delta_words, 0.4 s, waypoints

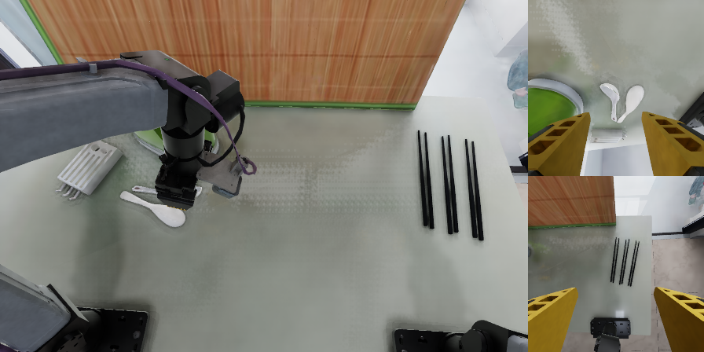R 359 231 195, 0 89 45, 100 3 -6, 93. L -159 459 207, -24 97 -4, -16 -8 -98, 62. Camera 543, -2 90 43, 100 3 0

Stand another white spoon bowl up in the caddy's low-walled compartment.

R right 0 L left 9 down 6 near 6 tipnear 3 cw 3 tipleft 4 close 1
